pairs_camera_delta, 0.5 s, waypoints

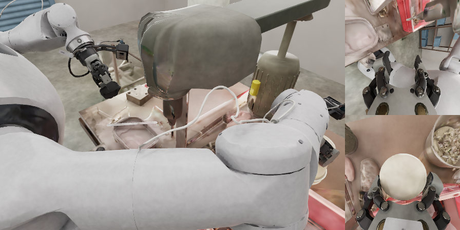R 422 97 697, 57 40 72, 45 58 -68, 112. L -178 -72 695, 58 81 1, 25 -16 -96, 62. Camera 687, 0 -77 -64

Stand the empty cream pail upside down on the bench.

R: position x=+1 y=+34 z=+32 rotation rx=-0.1 ry=-0.3 rz=+0.4 grip=-11 | L: position x=+0 y=+0 z=+0 rotation rx=+0.0 ry=+0.0 rz=-0.1 grip=+1
